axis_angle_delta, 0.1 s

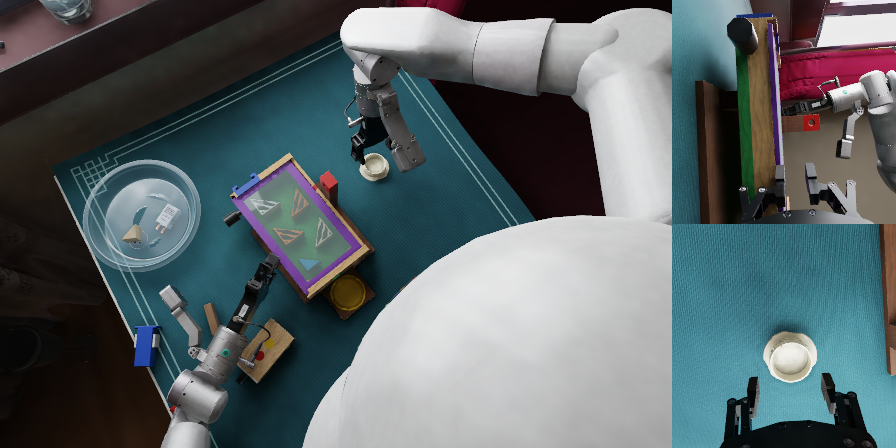R 411 -209 64, -21 1 -98, 2 100 0, 58. L 313 78 88, 53 -85 0, -1 -1 100, 19. Camera 124 56 916, 22 -14 -97, -52 -86 0

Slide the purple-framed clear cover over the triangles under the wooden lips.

right position: 0.0 0.0 0.0; gripper: 5.8
left position: 0.1 -0.2 0.0; rotation: 0.31 -0.67 -0.67 0.1; gripper: 2.0
